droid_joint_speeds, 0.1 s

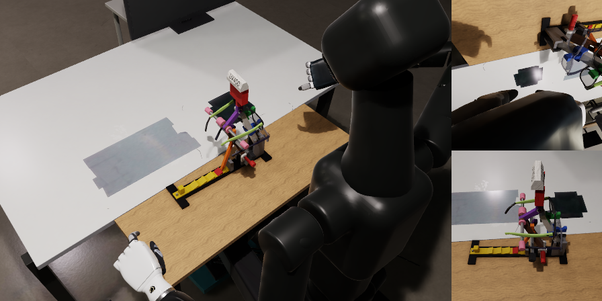R joints -67 -83 67 -27 -46 -15 -5, 406 -217 244, 48 19 -85, 1 97 23, 24, tips -31 86 170, -32 133 176, -33 99 117, -52 101 114, -69 103 109. L joints 14 17 55 -35 17 -7 -41, 277 397 162, 78 -40 -49, 63 45 64, 32, tips -7 85 174, -7 137 185, 6 98 122, 25 101 123, 44 103 122. Camera -267 552 1054, 55 -39 -74, -58 -81 0

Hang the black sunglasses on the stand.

[0.00, -0.05, -0.02, 0.21, -0.13, -0.21, -0.27, 0.59, 0.000, -0.021, 0.004, -0.001, 0.020, 0.005, 0.000, 0.000, 0.000, 0.000, 0.000, 0.000, 0.000, 0.000, 0.000, 0.00, 0.00, 0.00, 0.00, 0.00, 0.00, 0.00, 0.66, 0.000, 0.000, 0.000, 0.000, 0.000, 0.000, 0.000, 0.000, 0.000, 0.000, 0.000, 0.000, 0.000, 0.000, 0.000]
